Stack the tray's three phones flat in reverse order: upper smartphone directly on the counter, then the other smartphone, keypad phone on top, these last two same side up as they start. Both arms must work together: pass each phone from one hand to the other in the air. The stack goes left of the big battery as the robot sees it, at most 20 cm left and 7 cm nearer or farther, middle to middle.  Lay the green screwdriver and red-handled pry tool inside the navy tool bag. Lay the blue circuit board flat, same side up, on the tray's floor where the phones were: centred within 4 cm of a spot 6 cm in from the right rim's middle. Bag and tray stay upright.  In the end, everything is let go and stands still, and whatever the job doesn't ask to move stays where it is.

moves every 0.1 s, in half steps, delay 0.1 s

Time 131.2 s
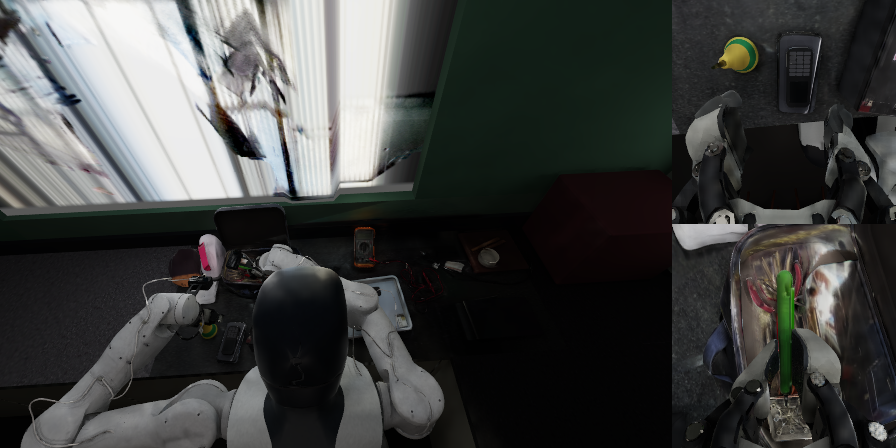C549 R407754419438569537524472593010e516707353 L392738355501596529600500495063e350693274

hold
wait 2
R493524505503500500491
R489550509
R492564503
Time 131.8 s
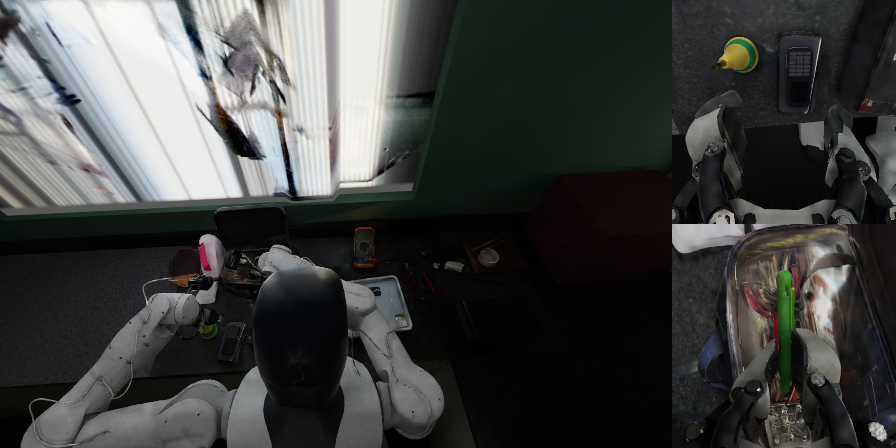C549 R406756420438569538524470592010e513708351 L392738355501596529600500495063e350693274

R497558500
R499542499
R500530497
R500516497
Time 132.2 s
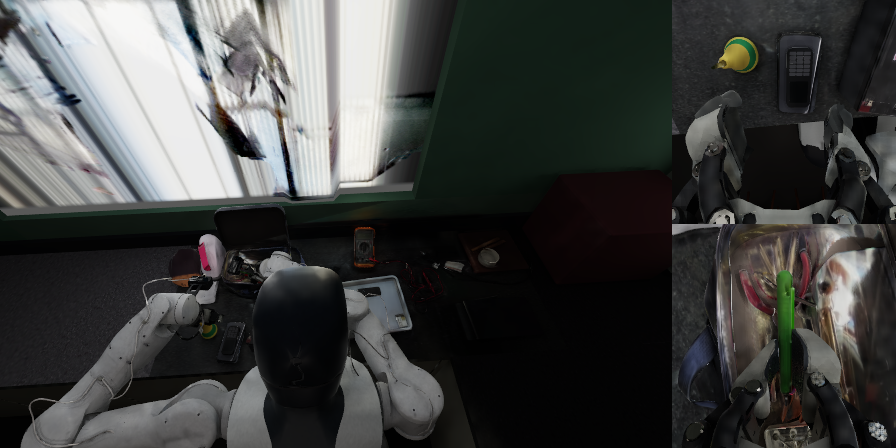C549 R405766421438569538524470592010e509711349 L392738355501596529600500495063e350693274

R500508497
hold
hold
hold
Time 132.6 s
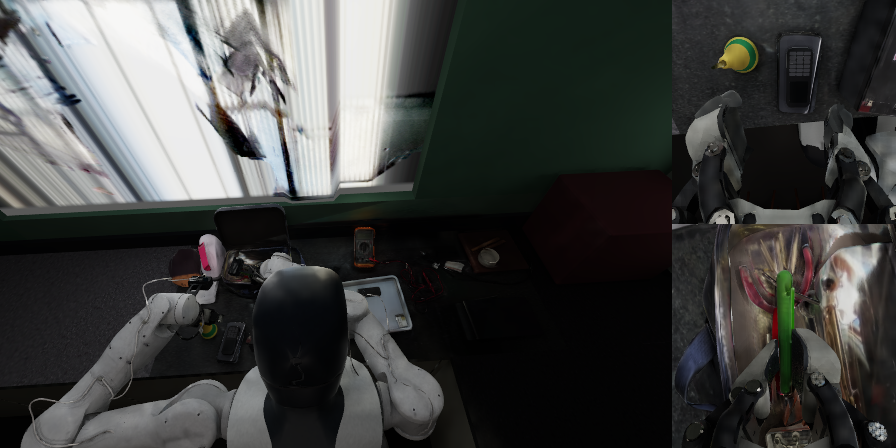C549 R405767420439569538524470592010e509712348 L392738355501596529600500495063e350693274

hold
hold
hold
hold
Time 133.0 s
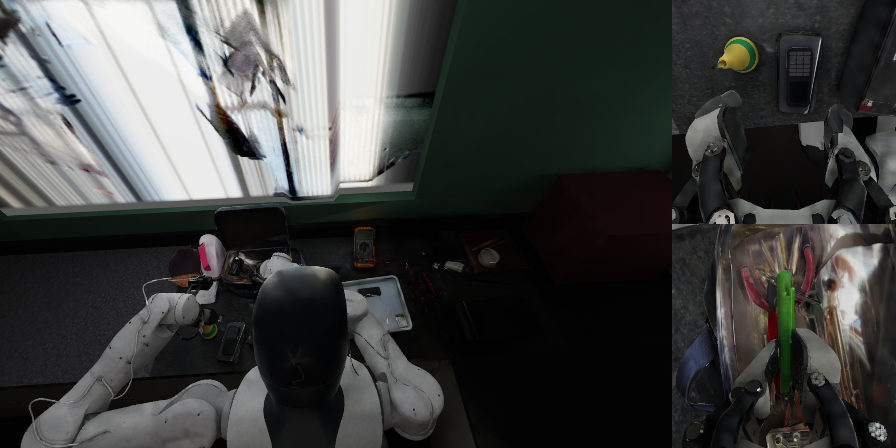C549 R405767420438569538524470592010e509712348 L392738355501596529600500495063e350693274

R500500500500498500517
R500500500500498500517
R501500501501500499514
R500498500501500499505
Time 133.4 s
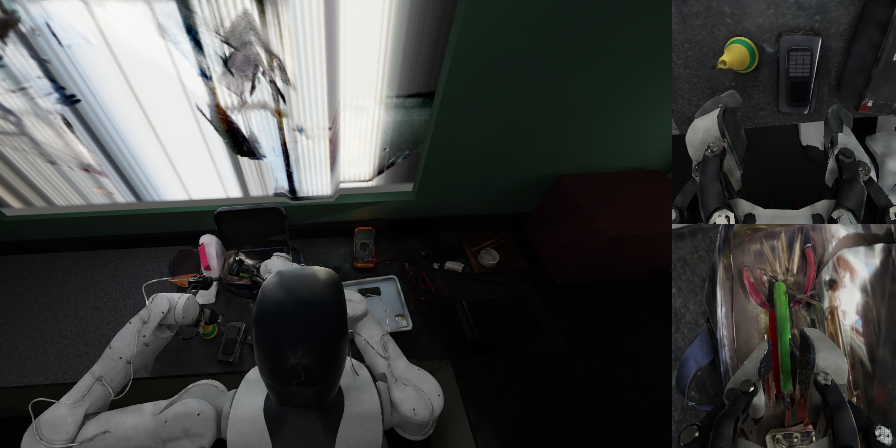C549 R405768420438569538523470593022e508712348 L392738355501596529600500495063e350693274

hold
hold
hold
R505468494
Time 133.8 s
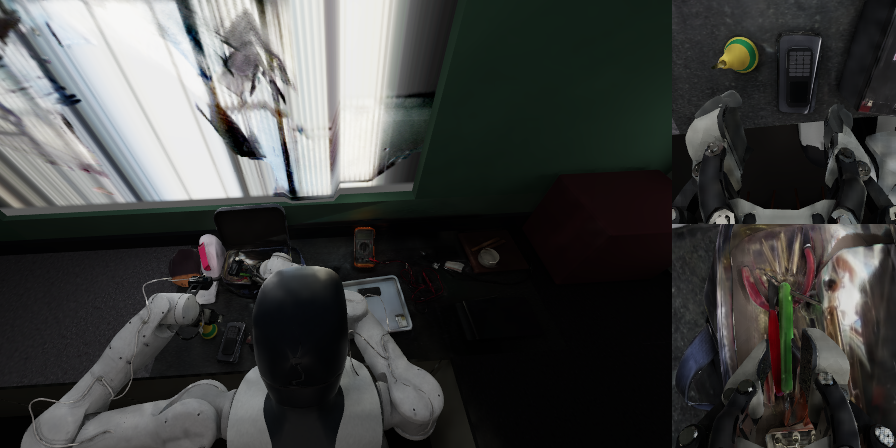C549 R405767420439569538523470593023e509711349 L392738355501596529600500495063e350693274

R513438488
R525412474500496500500
R536404462499494499500
R557422436498484493500
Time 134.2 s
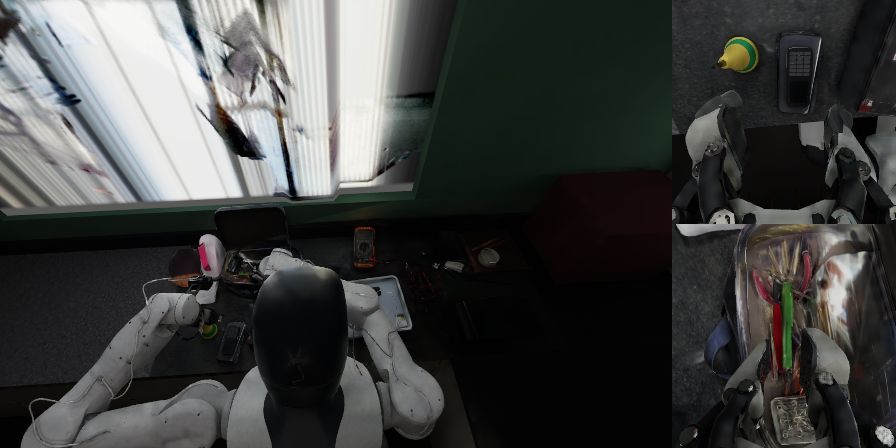C549 R409756416439571536521470593023e519708353 L392738355501596529600500495063e350693274

R573446415498476487500
R584462406496474483500e590502516
R584464403495474485500e578504508
R579472396492472485500
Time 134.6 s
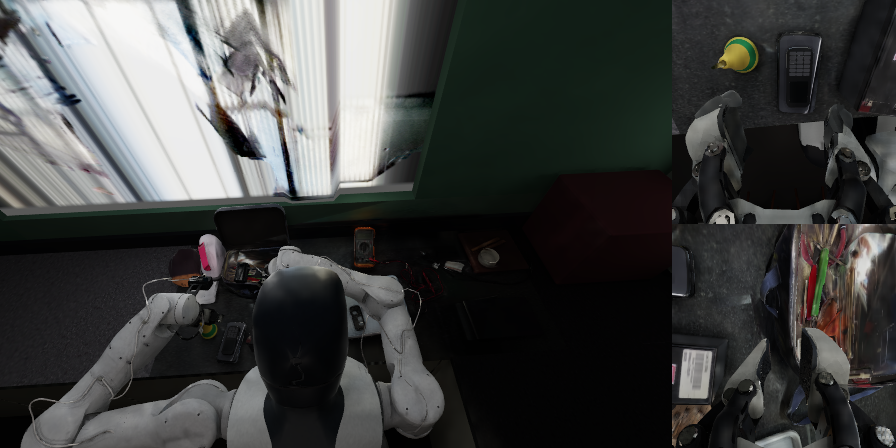C549 R423746398443578525503472596023e536706358 L392738355501596529600500495063e350693274

R577480395495470482500
R566496390496470480500
R557512385495470479500
R541536381495468479500
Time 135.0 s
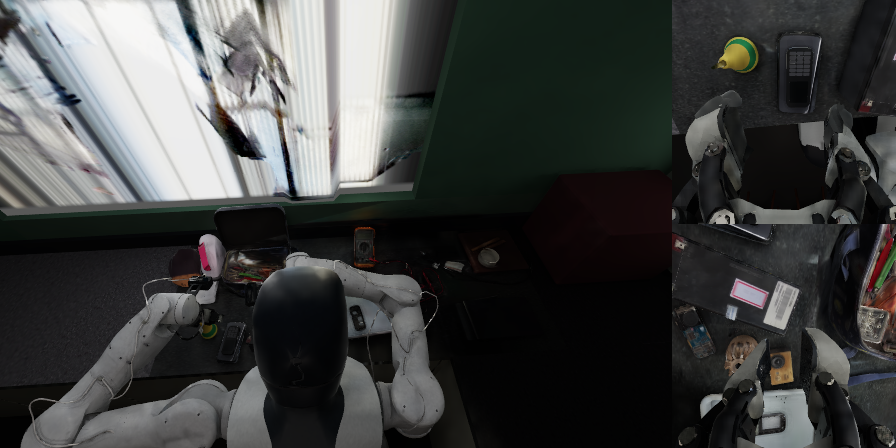C549 R438744374450586509479478595023e547704358 L392738355501596529600500495063e350693274

R527552382495468479500
R520570387493470481500e487488502
R515578390492472482500e482486502
R515580438498482487500
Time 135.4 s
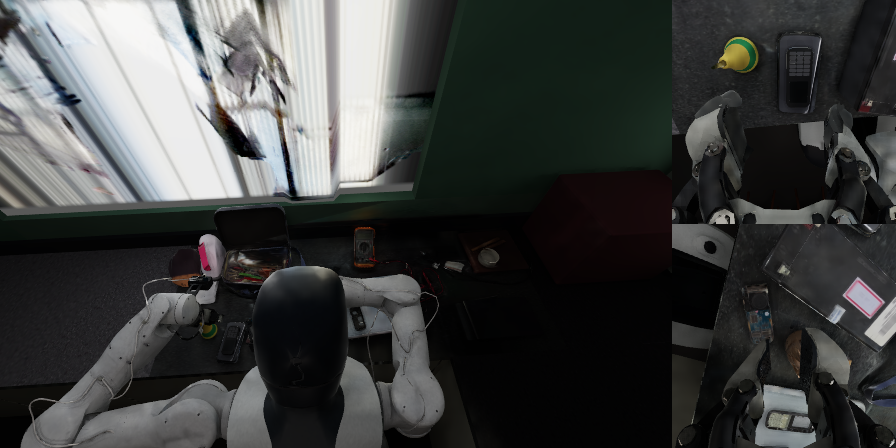C549 R443756350462592495456487589023e547705358 L392738355501596529600500495063e350693274

R505578473500492494500
R504548493
R502516494e500498500
Re501490501
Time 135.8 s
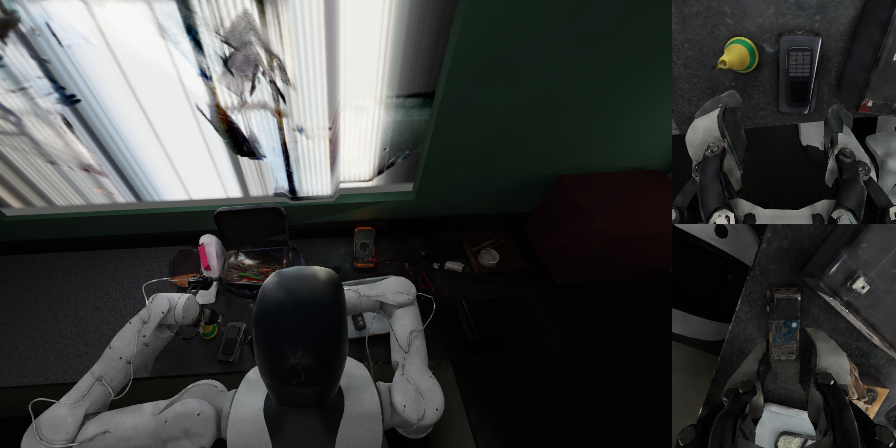C549 R444768344467594493451489586023e545707358 L392738355501596529600500495063e350693274

hold
hold
hold
R500530500499502501531
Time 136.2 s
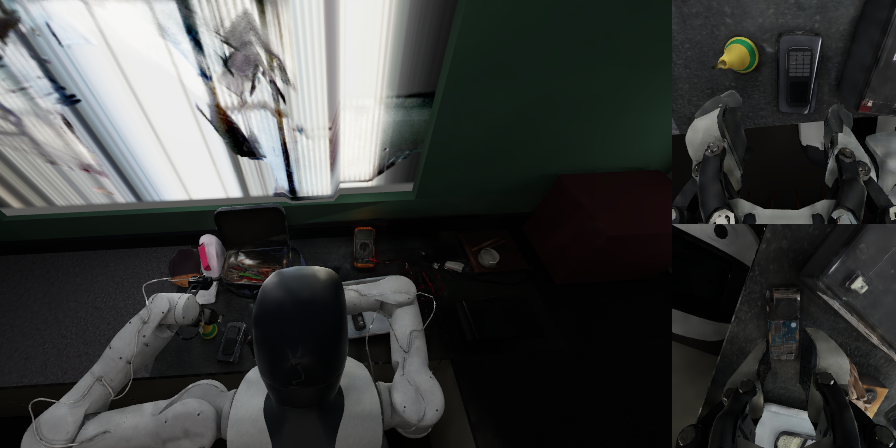C549 R444768345467594493451489586023e545706358 L392738355501596529600500495063e350693274

R500560503499504501531
R506574502499504499521
R504568501499502499506
R503550500
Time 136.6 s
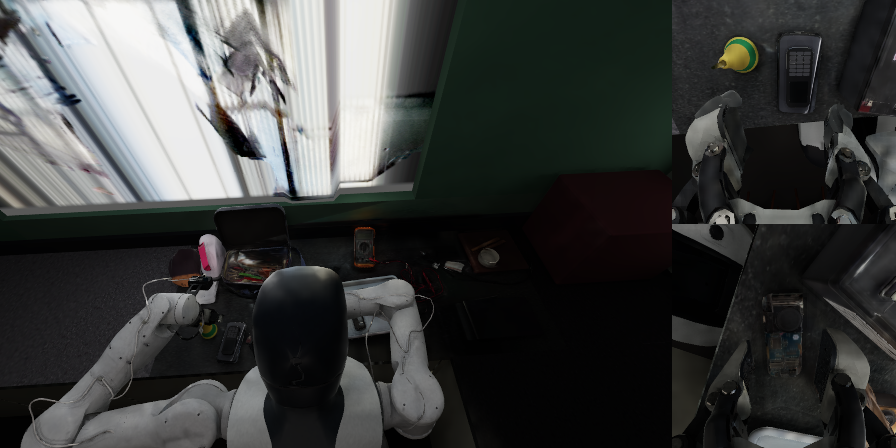C549 R444778345465594493452489587052e545711358 L392738355501596529600500495063e350693274

R503534500
R501516501
R501506501
hold
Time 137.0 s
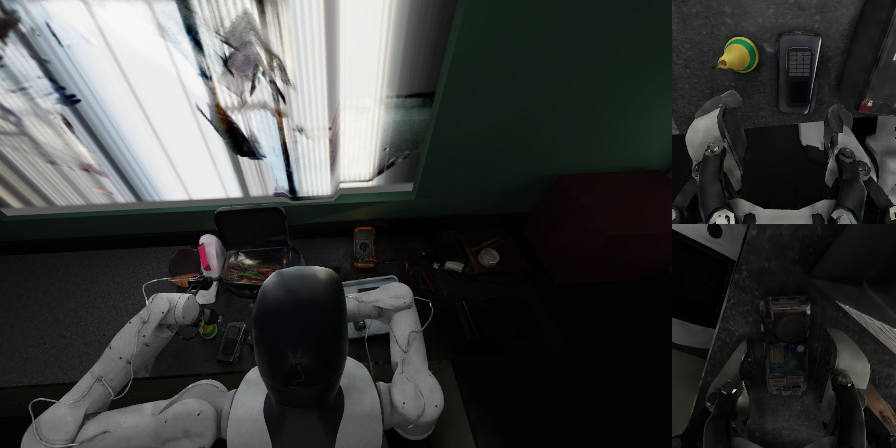C549 R444784345466594493452489587052e545714357 L392738355501596529600500495063e350693274

hold
R501500501500500500460
R501502501500500500460
R501500501500500500460
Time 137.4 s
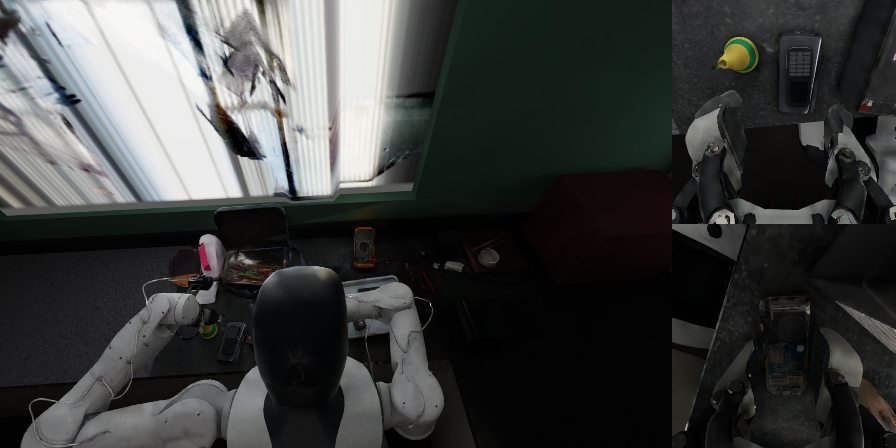C549 R444784345466594493452489587038e545714357 L392738355501596529600500495063e350693274

R501500501501500499466
R501500501501500499466
R501500501500500500466
hold
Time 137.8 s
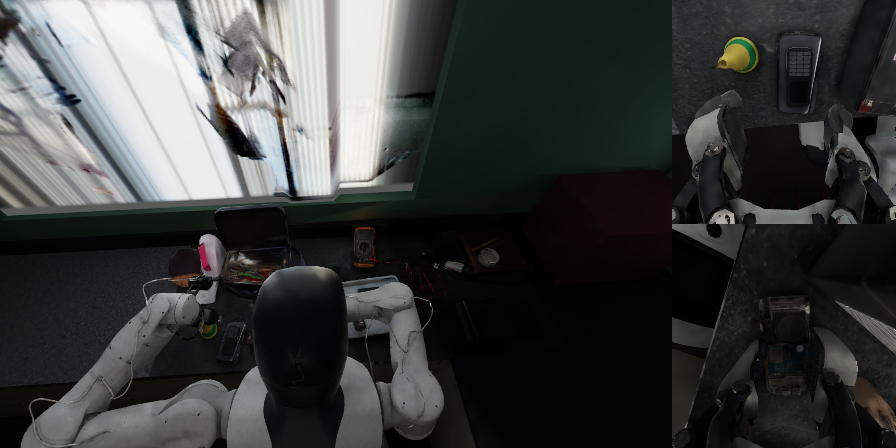C549 R444784345466594493452489587035e545713357 L392738355501596529600500495063e350693274

R500470500
R500438500
R502408507
R511398512
R550420531501506501490
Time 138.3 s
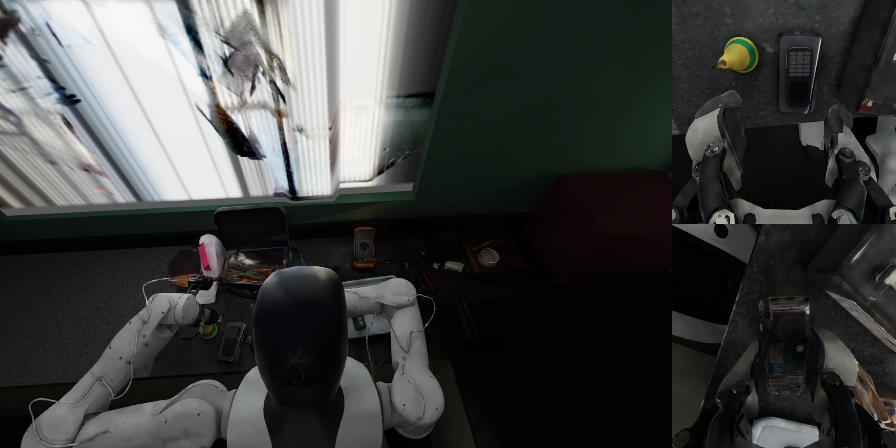C549 R446772345467594492452490587035e548708358 L392738355501596529600500495063e350693274

R585450549501510501490
R610480560501514501490
R613492560501514501490e614480468
R614496558501514501490e609482458
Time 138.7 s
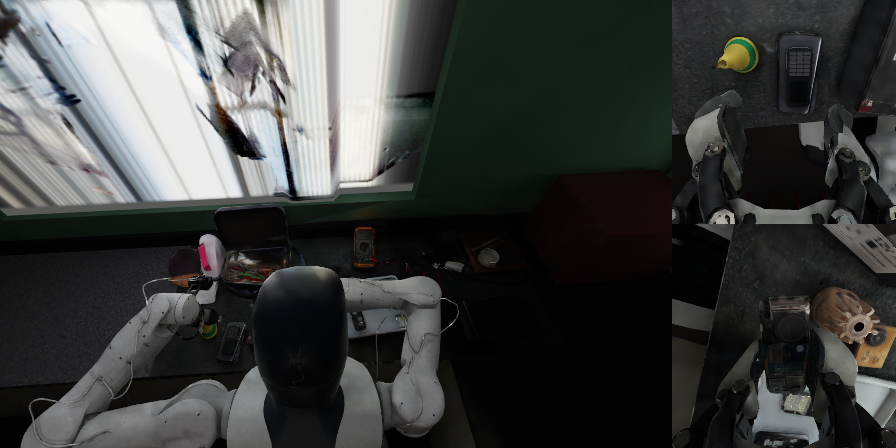C549 R463763355466594495458490590035e564703355 L392738355501596529600500495063e350693274

R617496558500514500490
R617498558500516500490
R615498557500516500490
R615498557501514501490
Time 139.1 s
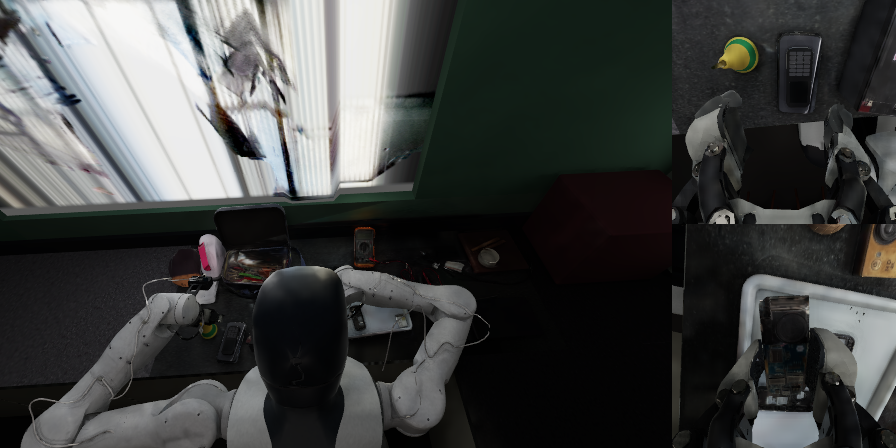C549 R487763366466594498467490594035e585700345 L392738355501596529600500495063e350693274

R615498560501516501490
R616498563500516500490
R616496563500516500490
R616498563501516501490
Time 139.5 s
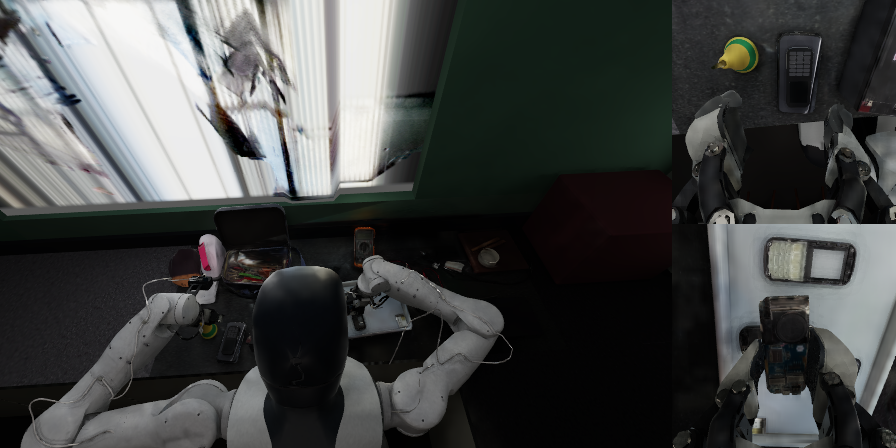C549 R511764378466594501475490596035e598700334 L392738355501596529600500495063e350693274

R617500561501516501490
R618514551501514501490
R573520533501508501490
R572520521499506499490
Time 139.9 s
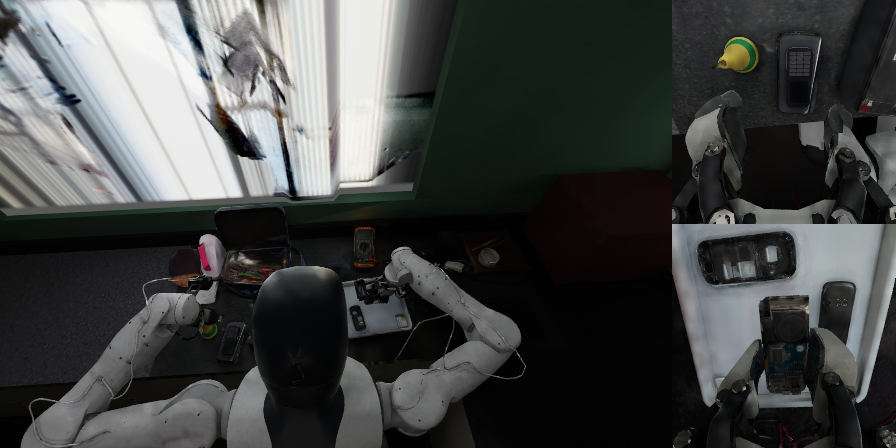C549 R533766389466594505484489598035e604697325 L392738355501596529600500495063e350693274

R570520517e489374501
R595526520e488392495
R580516515502504494490e494432492
R542502507
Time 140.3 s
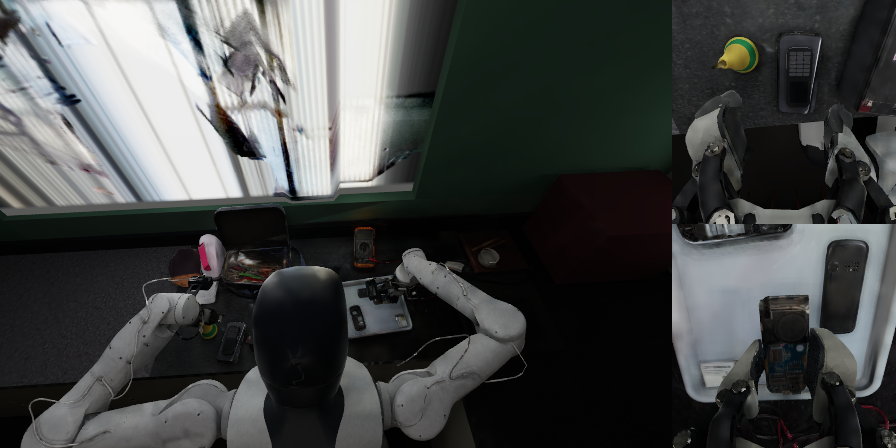C549 R543771391465594504485490598035e603684325 L392738355501596529600500495063e350693274

R503496503
hold
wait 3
R499522501
R500546503500502503490
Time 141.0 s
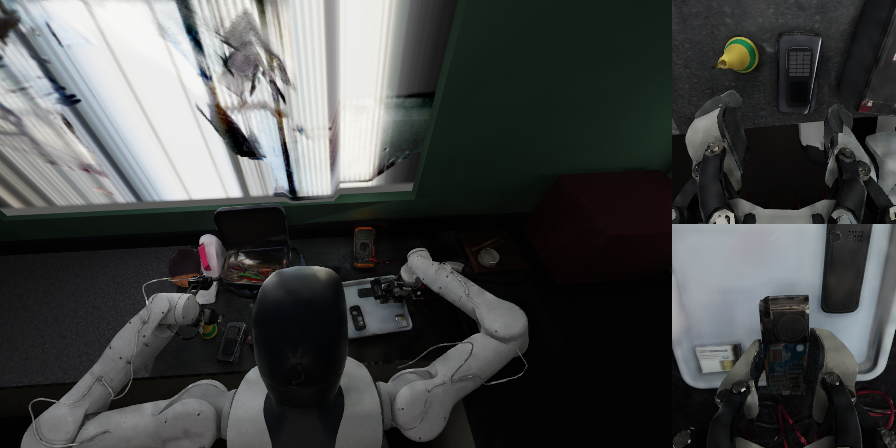C549 R546772392466594506486489598035e603681325 L392738355501596529600500495063e350693274

R501552499
R501548499
R500534500e488496516
R500524500e487490515
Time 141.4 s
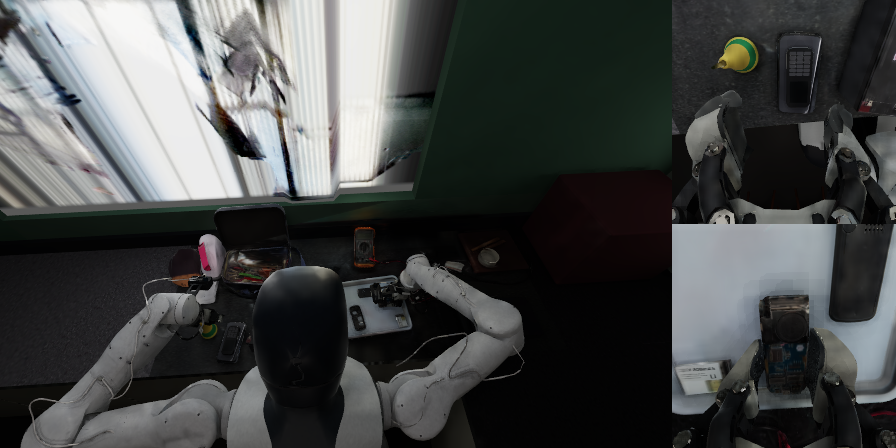C549 R546781392465593506487489599035e602684327 L392738355501596529600500495063e350693274

R504510501
R501504501
hold
hold
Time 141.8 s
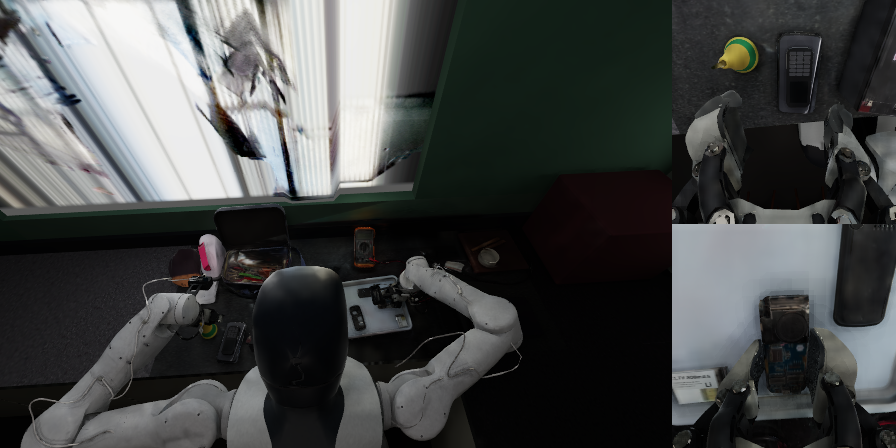C549 R546783392465594506487489599035e601683328 L392738355501596529600500495063e350693274

hold
R501500499500500500518
R501500499500500500518
R500500500500500500516
R500500500500500500506
hold
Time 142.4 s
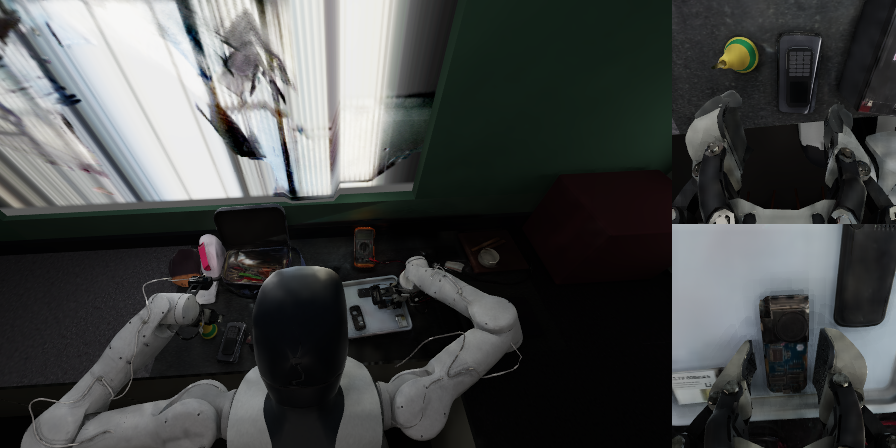C549 R546783392465594506487489599049e601683328 L392738355501596529600500495063e350693274

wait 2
R500464500
R500430500
R499394507
R500380506
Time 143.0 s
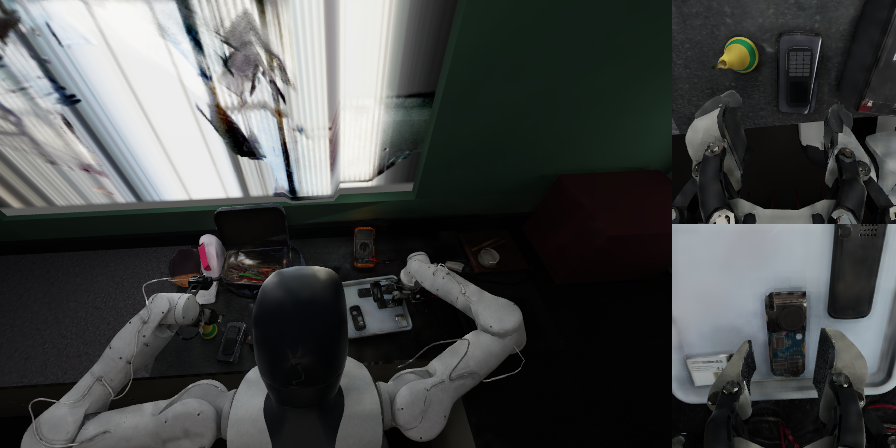C549 R546774391465594505487490599050e601679326 L392738355501596529600500495063e350693274

R499398507
R506420505
R507462501
R506486502
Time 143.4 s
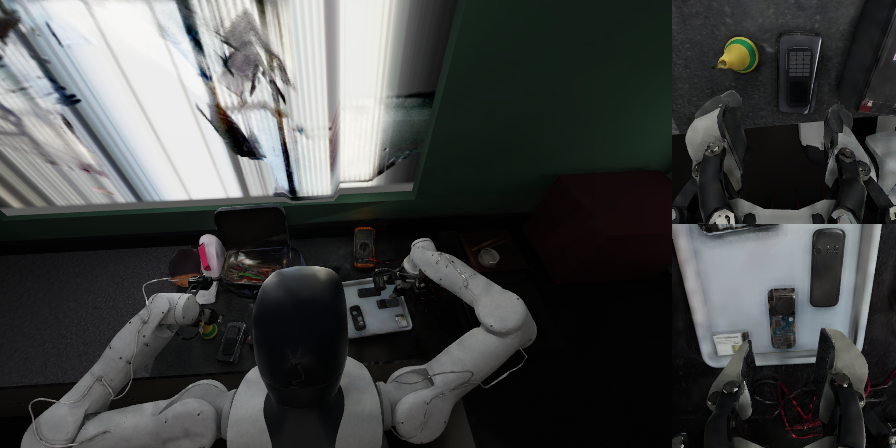C549 R546756392465593506487489599050e597664323 L392738355501596529600500495063e350693274

hold
hold
hold
hold
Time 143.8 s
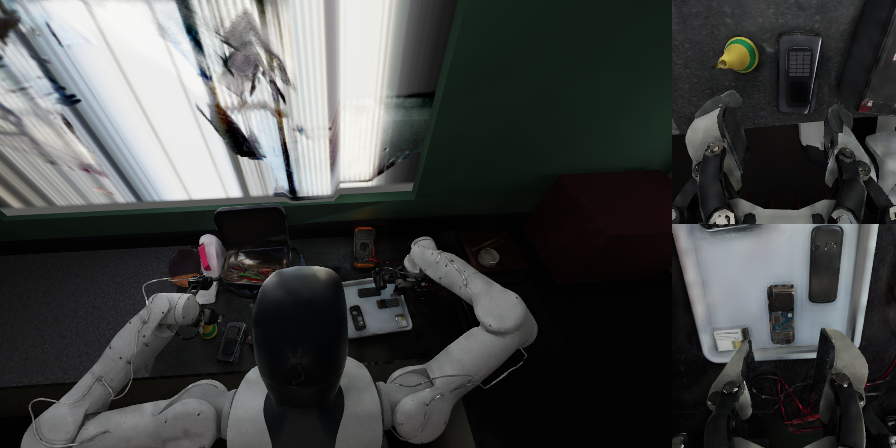C549 R546756392465594506487489599050e596662323 L392738355501596529600500495063e350693274

hold
hold
hold
hold
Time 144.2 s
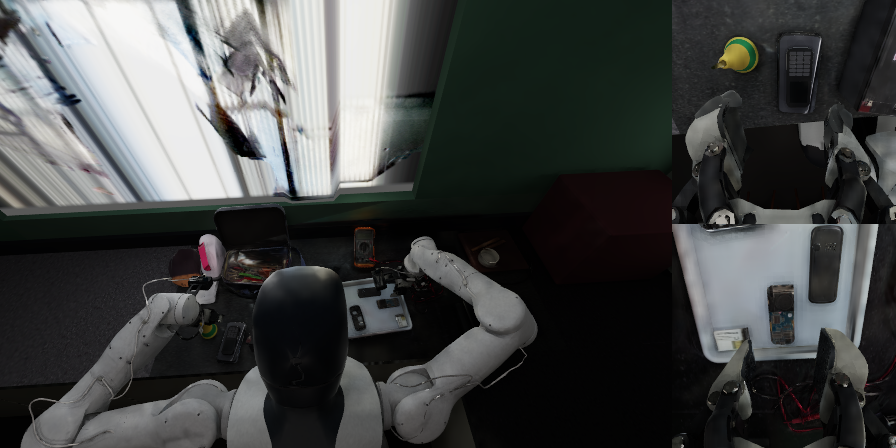C549 R546756392465594506487489599050e595662323 L392738355501596529600500495063e350693274

hold
hold
hold
hold
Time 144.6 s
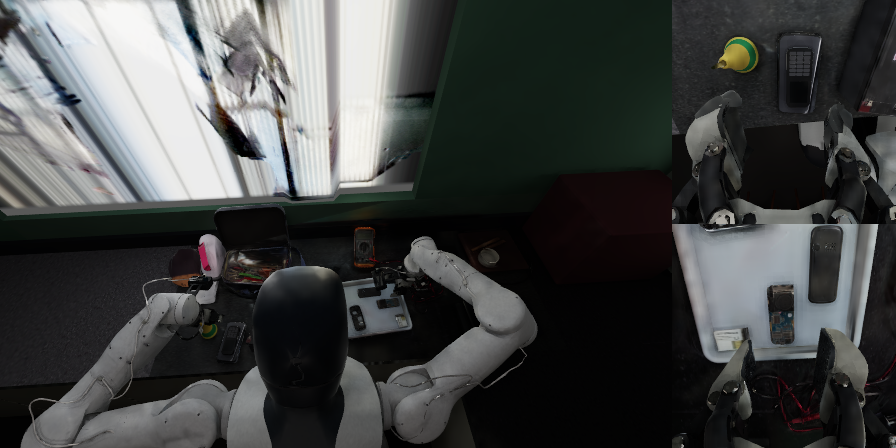C549 R546756392465594506487489599050e595662323 L392738355501596529600500495063e350693274

hold
hold
hold
hold
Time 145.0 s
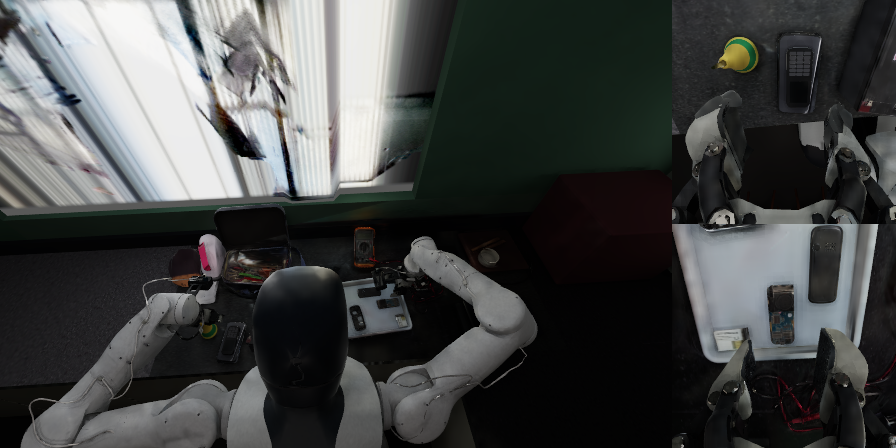C549 R546756392465594506487489599050e595662323 L392738355501596529600500495063e350693274

done
